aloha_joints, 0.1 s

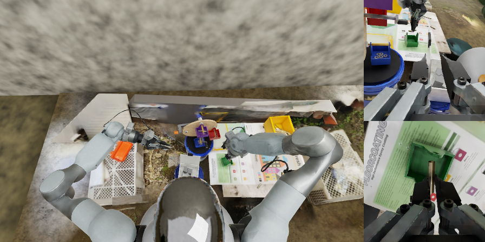R joints 55 52 -128 105 126 -32 15, 381 -268 75, -1 0 -100, 46 -89 0, 7. L joints 2 -32 47 -82 -59 0 73, 406 92 248, -20 -92 -33, -97 13 22, 16. Camera 59 8 1267, 44 1 -90, -1 -100 -2
[0.028, -0.561, 0.818, -1.431, -1.037, 0.006, 1.271, 0.18, 0.952, 0.901, -2.242, 1.833, 2.205, -0.552, 0.257, 0.08]

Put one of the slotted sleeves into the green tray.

[0.028, -0.561, 0.818, -1.431, -1.037, 0.006, 1.271, 0.18, 0.976, 0.945, -2.274, 1.849, 2.258, -0.511, 0.264, 0.00]
